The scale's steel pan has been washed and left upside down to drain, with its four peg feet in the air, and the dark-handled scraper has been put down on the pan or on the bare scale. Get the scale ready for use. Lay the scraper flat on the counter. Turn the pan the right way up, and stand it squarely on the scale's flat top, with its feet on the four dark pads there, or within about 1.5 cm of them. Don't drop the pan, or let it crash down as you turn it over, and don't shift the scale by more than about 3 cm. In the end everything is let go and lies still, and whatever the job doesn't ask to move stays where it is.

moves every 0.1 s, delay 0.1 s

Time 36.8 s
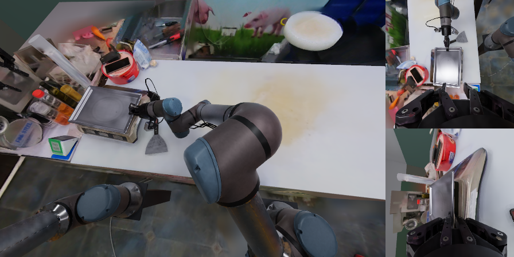C566 R402663347415549520548587492011 L352583332504598519480520404050

R508494498500500500517
R516489496
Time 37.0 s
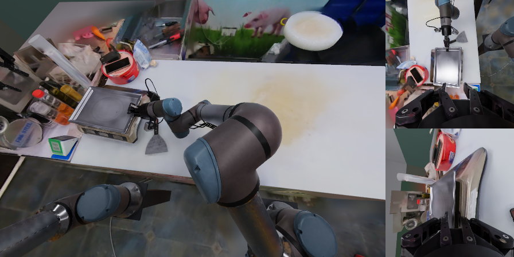C566 R402662347415548520548587492028 L352583332504598519480520404050

R526484494
R533478493
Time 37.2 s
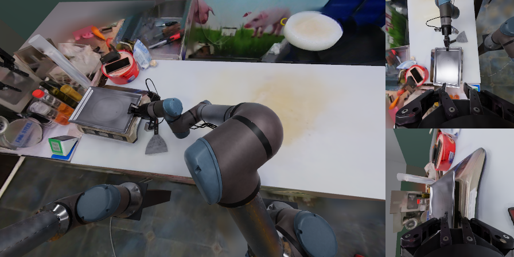C566 R405661346415549520548587491028 L352583332504598519480520404050

R543472490
R551469488
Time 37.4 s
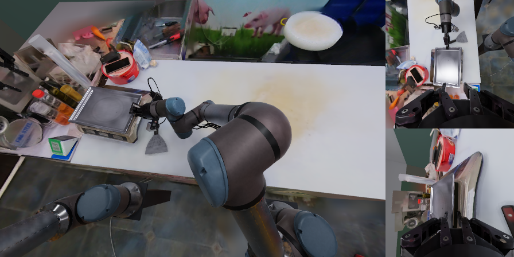C566 R408659345415549520548587491028 L352583332504598519480520404050

R558466487
R563465485
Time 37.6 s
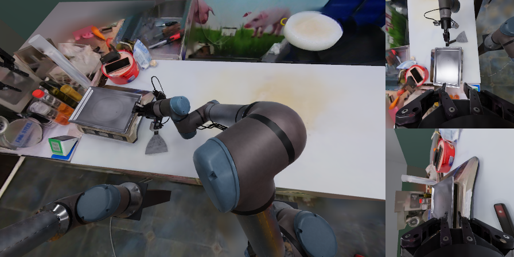C566 R414656344415549520548587491028 L352583332504598519480520404050

R556469487
R547474489
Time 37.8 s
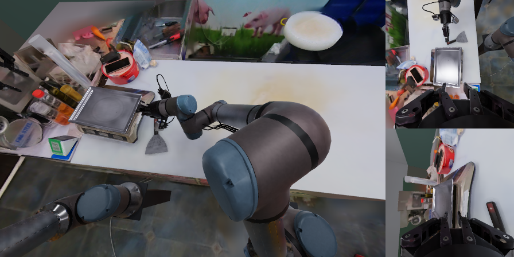C566 R421652342415549520548587491028 L352583332504598519480520404050

R532482492
R520488495
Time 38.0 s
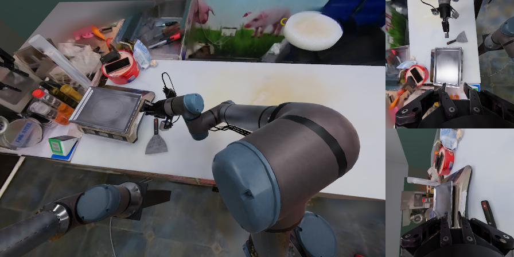C566 R427649341415549520548587491028 L352583332504598519480520404050

R511493498
R506495499
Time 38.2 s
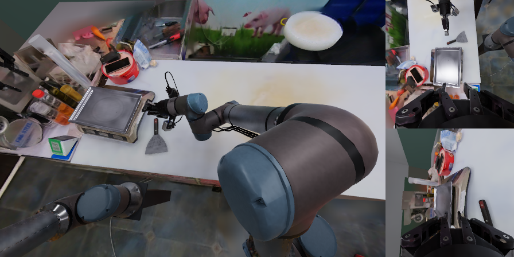C566 R429648340415549520548587491028 L352583332504598519480520404050

R503497500
R502497500
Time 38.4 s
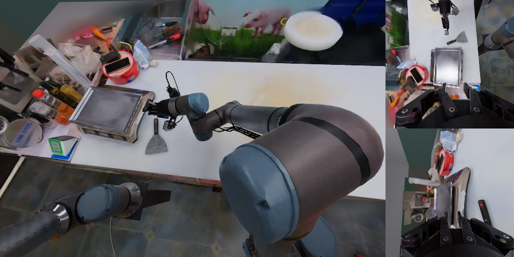C566 R429647340415549520548587491028 L352583332504598519480520404050

hold
hold
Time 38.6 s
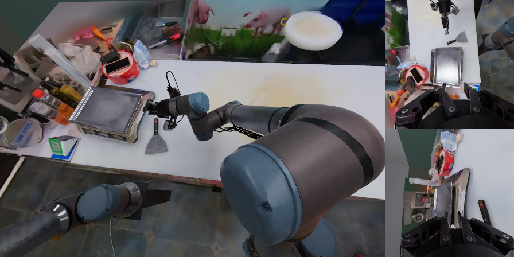C566 R430647340415549520548587492028 L352583332504598519480520404050

hold
hold
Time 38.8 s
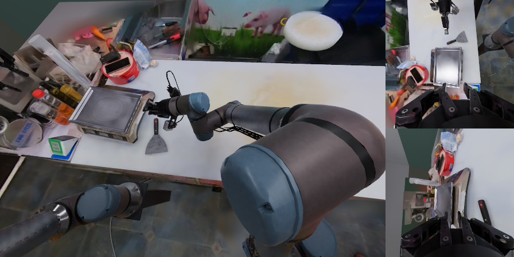C566 R430647340415548520548587492028 L352583332504598519480520404050

hold
hold
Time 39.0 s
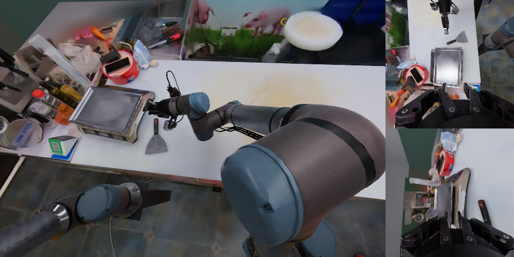C566 R430647340415549520548587492028 L352583332504598519480520404050

hold
hold
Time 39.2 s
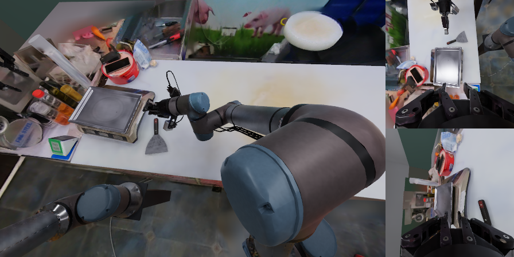C566 R430647340415548521548587492028 L352583332504598519480520404050

hold
hold
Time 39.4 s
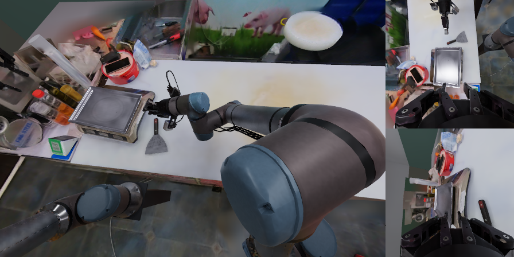C566 R430647340415548521548587492028 L352583332504598519480520404050

hold
hold
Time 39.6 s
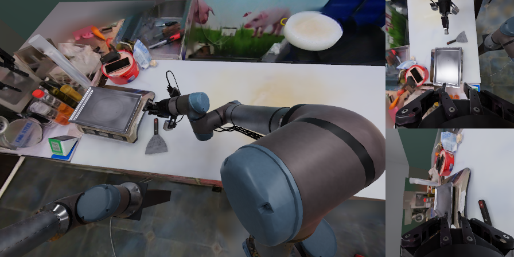C566 R430647340415549520548587492028 L352583332504598519480520404050

hold
hold
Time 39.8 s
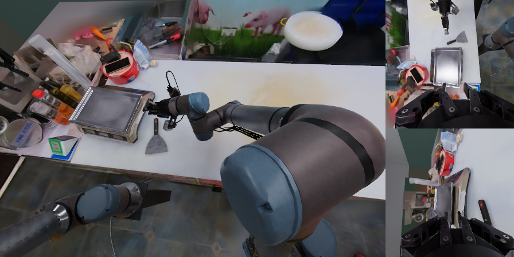C566 R430647340415549520548587491028 L352583332504598519480520404050

done
